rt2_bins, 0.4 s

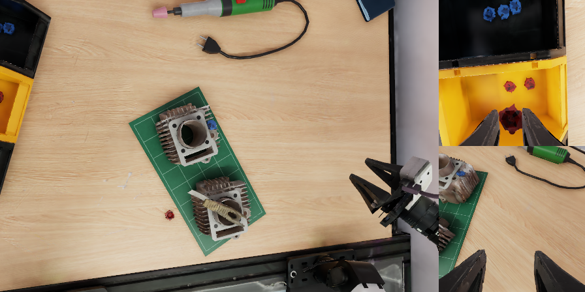R 255 -253 220, 60 48 -64, 63 -78 1, 41. L 419 416 136, 26 -10 -96, -35 -94 1, 18. Camera 306 207 714, 0 -33 -94, -2 -94 33

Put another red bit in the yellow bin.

0 128 128 128 128 128 128 139 133 138 93 132 132 131 215
